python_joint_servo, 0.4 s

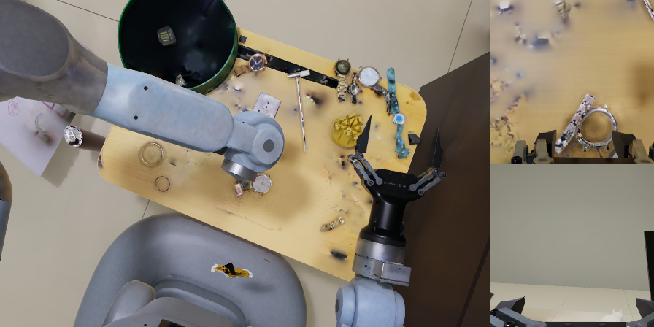R joints -88 69 24 121 15 4 5, 475 -188 350, 98 19 3, 19 -98 1, 103. L joints -19 -72 93 -92 -159 7 -55, 358 19 59, -1 -1 -100, -5 -100 1, 54. Camera 293 9 1056, 4 1 -100, 37 -93 1
right.servo_j([-1.530, 1.204, 0.425, 2.106, 0.265, 0.068, 0.090])
right.gripper.move(0.103)
left.servo_j([-0.335, -1.264, 1.615, -1.602, -2.771, 0.127, -0.953])
left.gripper.move(0.054)

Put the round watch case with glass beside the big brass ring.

left.servo_j([-0.237, -1.251, 1.503, -1.591, -2.718, 0.096, -1.042])
left.gripper.move(0.056)
